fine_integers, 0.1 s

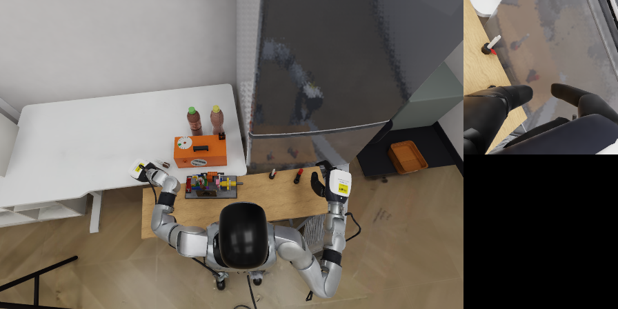R 283 -313 221, 77 38 -52, 64 -35 69, 23, tips -19 104 186, -19 140 195, -18 101 111, -37 101 107, -57 105 101. L 371 382 61, 38 -11 -92, 43 90 6, 65, tips 10 83 196, 11 163 200, 12 102 112, 31 108 109, 50 113 101. Camera -112 24 1120, 46 -1 -89, -3 -100 -1
28259,-31332,22078,19551,16393,14002,2341,-1903,10396,18587,-1872,14023,19495,-1836,10053,11118,-3750,10127,10713,-5682,10547,10137,37096,38160,6078,6192,26663,-367,6496,981,8279,19615,1079,16296,19969,1232,10202,11215,3143,10797,10926,4956,11312,10103

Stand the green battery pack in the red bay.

28258,-31331,22077,19543,16405,13987,2762,-1903,10461,18550,-1867,13979,19476,-1835,10055,11113,-3755,10120,10732,-5681,10548,10134,37297,38072,4953,6160,26640,-406,7279,981,8280,19615,1080,16282,19967,1230,10204,11210,3141,10798,10922,4955,11313,10100
